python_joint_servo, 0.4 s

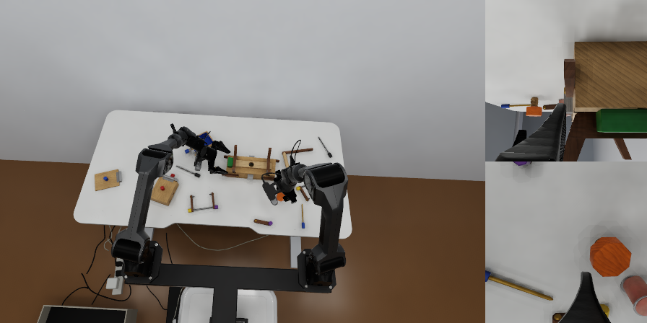R joints 20 117 -49 -9 20 -91, 300 -202 88, 4 0 -100, 89 46 4, 56. L joints -10 154 -109 -58 59 -59, 442 49 69, -3 -77 -64, 100 -4 0, 99. Camera -146 -27 1200, 47 0 -89, 5 -100 2
right.servo_j([0.343, 2.040, -0.852, -0.149, 0.354, -1.590])
right.gripper.move(0.056)
left.servo_j([-0.181, 2.683, -1.906, -1.014, 1.030, -1.031])
left.gripper.move(0.099)

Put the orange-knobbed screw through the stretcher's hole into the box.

right.servo_j([0.342, 2.208, -0.890, -0.222, 0.246, -1.516])
right.gripper.move(0.057)
left.gripper.move(0.100)
